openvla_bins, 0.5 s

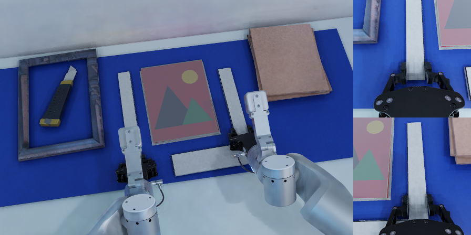R 156 35 1101, -13 -33 93, 98 -17 8, 33. L -93 102 1067, -13 -34 93, 98 -16 7, 31. Camera 1013, 0 -46 -89

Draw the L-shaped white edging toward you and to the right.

128 128 128 128 128 128 108 129 128 128 128 128 128 101
